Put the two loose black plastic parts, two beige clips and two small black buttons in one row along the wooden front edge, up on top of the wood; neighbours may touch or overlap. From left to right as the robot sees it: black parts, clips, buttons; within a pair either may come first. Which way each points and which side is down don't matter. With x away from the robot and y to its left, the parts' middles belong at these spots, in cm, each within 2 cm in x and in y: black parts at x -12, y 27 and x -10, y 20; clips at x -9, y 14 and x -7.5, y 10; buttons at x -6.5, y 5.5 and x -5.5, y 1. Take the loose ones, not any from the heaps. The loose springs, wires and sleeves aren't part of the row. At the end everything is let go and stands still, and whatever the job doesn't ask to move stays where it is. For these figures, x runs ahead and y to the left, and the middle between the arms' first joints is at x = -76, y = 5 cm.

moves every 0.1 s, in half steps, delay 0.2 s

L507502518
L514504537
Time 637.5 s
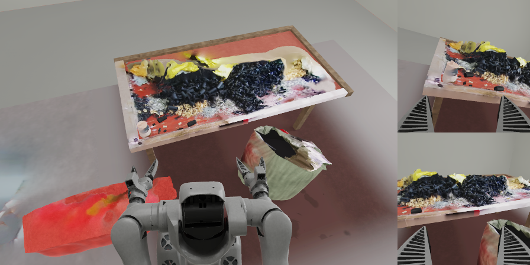C557 R568774389497534594600502502119e550729227 L430775381496538593594470516119e454731223

L529512570e445586549
L539520596e434612577
L552528617498502502460
L552530627494502502460
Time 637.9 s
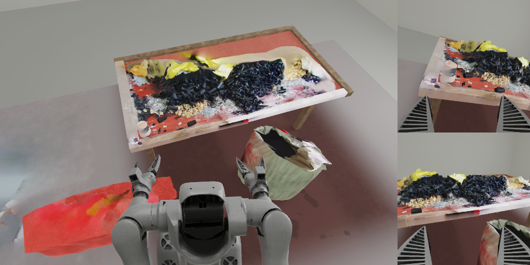C557 R568774389497534594600502502119e550729227 L434777390495539592594469518119e451741230

L549532633490502503460
L549534633488500503484e501596682
L549536633484498503493e510572691
L550540631480500503500
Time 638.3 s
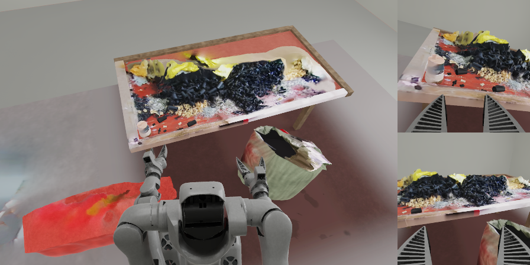C557 R568774389497534594600502502119e550729227 L446788417495546588594472520058e448765262

L553540633478500503500
L552542631476500503500
L552542625476500503500e525480681
L548540619474500505500e513462671
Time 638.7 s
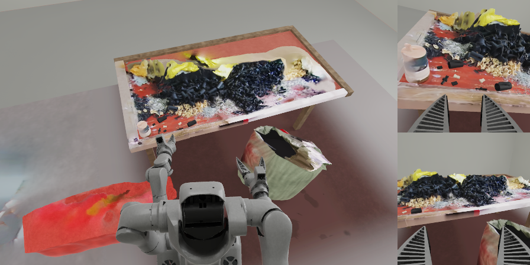C557 R568774389497534594600502502119e550729227 L456799441493561579595479524058e452772298

L537536602474500505500
L536528588474500503500
L531524570474500503500
L529518562474502505500e494422622
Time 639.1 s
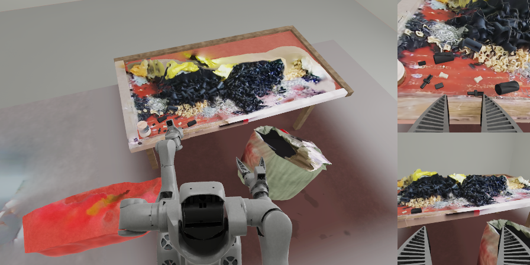C557 R568774389497534594600502502119e550729227 L462809459491574567595486529058e456765326

L524512549476502505500e483420609
L506510544478498505500
L504506536482498503500
L508502530486500503500
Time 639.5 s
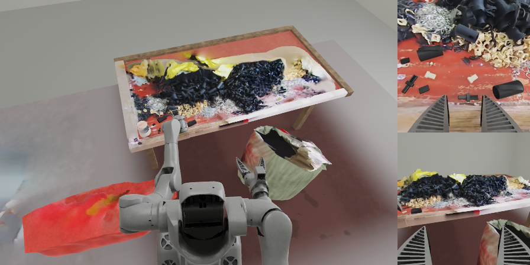C557 R568774389497534594600502502119e550729227 L467816469488586549595495531058e455749350

L503500522490500503500
L497500518492500504500
L495500514
L497498512498500500500
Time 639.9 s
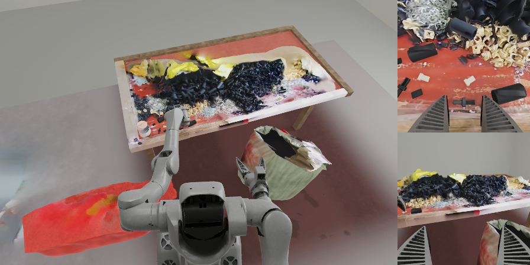C557 R568774389497534594600502502119e550729227 L468818473487590541595500531058e453736361

L498500508e483472517
L498496506e487482511
L486498501
L494500502
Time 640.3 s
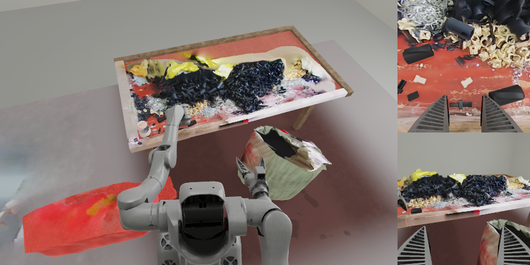C557 R568774389497534594600502502119e550729227 L469818474488591540595500530058e451731365

hold
hold
hold
hold
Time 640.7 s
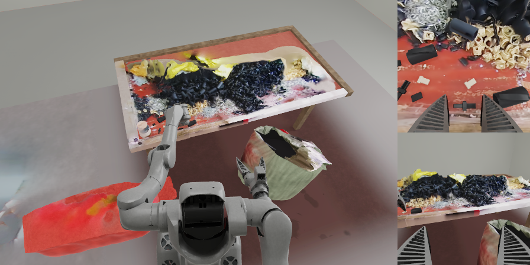C557 R568774389497534594600502502119e550729227 L468818474487591540595500531058e450731365

L502510500502500502500
L502522498504498502500
L498532494504498502500
L500532494504500502500
L500526496
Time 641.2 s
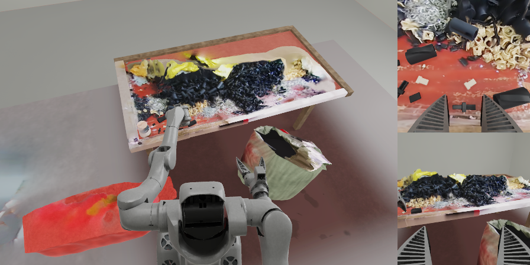C557 R568774389497534594600502502119e550729227 L468820475486590541595501531058e450732364

L498518496502500500500
L496512496e494514492
L496510496
L492508498502498502500
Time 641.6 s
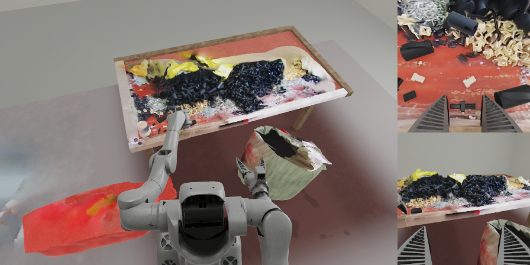C557 R568774389497534594600502502119e550729227 L469825474486589544595500531058e451736362

L494508498
L496506496500500502490
L498502498500500502490
L498502498500500502494
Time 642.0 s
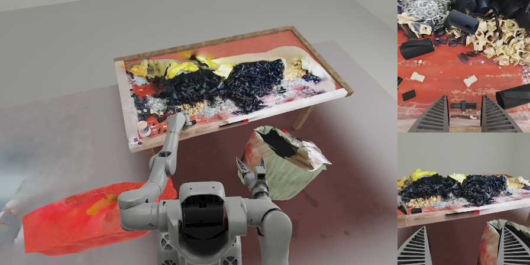C557 R568774389497534594600502502119e550729227 L468825474485588544595500532054e450737361

L496502498
hold
hold
L500500500500500500484
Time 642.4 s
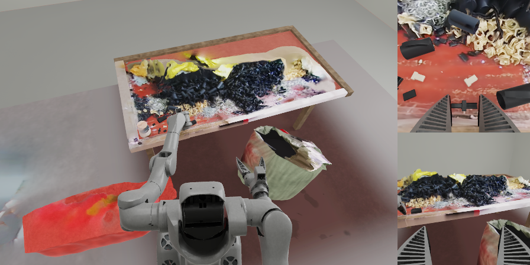C557 R568774389497534594600502502119e550729227 L468826474485588544595501532048e450737361

L500500500500500500484
L500500500500500500491
L500500500500500500491
L500500500500500500491
L500484500
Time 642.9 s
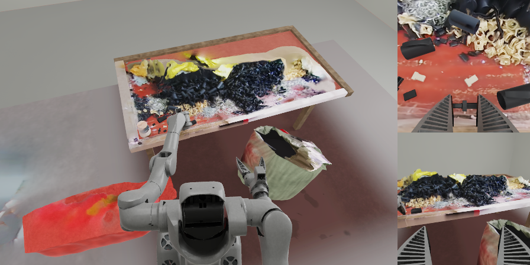C557 R568774389497534594600502502119e550729227 L468826474485588544595501532042e450737361

L500468500
L504454498
L506448498
L506468500e496494504
L506490500e492494506
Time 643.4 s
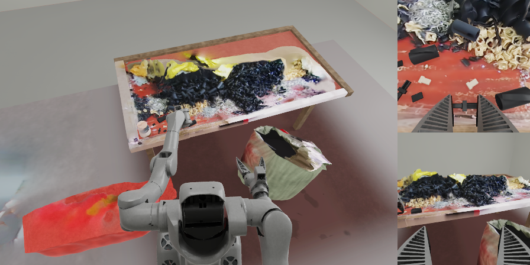C557 R568774389497534594600502502119e550729227 L467817474484588544595501532042e451738361

L492500502
hold
hold
hold
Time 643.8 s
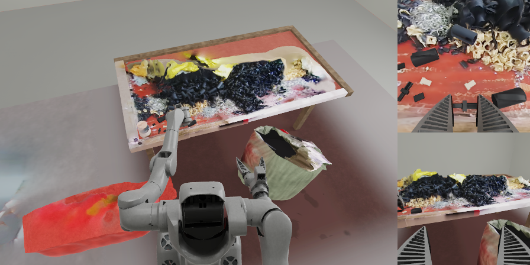C557 R568774389497534594600502502119e550729227 L468816474484588544595501531042e451738361

hold
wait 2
L489496487
L477494475
L456502452
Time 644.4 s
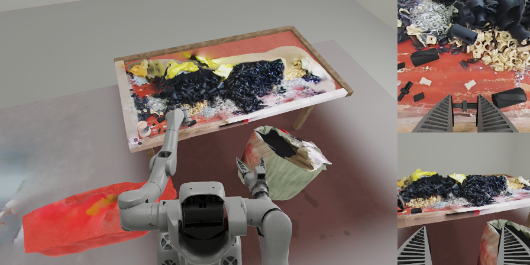C557 R568774389497534594600502502119e550729227 L468815473485588545595500531042e450740359

L445506435
L449516441
L460522454
L474522469
